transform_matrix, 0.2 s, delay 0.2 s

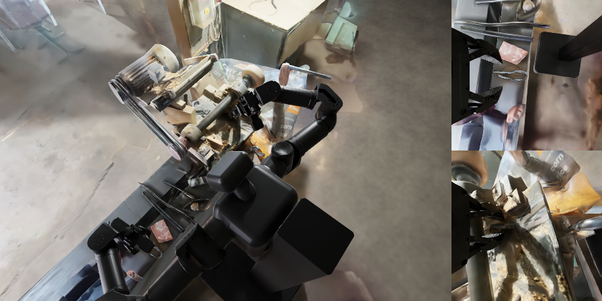R 372 -397 305, 46 -15 -88, 30 95 0, 30. L 305 361 118, -8 -2 -100, -14 99 -1, 61. Camera -164 311 1467, 32 -38 -87, -76 -65 0
right matrix: -0.836 0.301 0.459 0.372 0.263 0.954 -0.146 -0.397 -0.481 -0.001 -0.877 0.305; gripper: 0.030
left matrix: -0.987 -0.141 -0.084 0.305 -0.140 0.990 -0.020 0.361 0.086 -0.008 -0.996 0.118; gripper: 0.061

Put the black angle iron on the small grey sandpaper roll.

right matrix: -0.838 0.297 0.457 0.373 0.260 0.955 -0.143 -0.398 -0.479 -0.001 -0.878 0.303; gripper: 0.029
left matrix: -0.987 -0.140 -0.085 0.305 -0.139 0.990 -0.020 0.361 0.087 -0.008 -0.996 0.117; gripper: 0.062
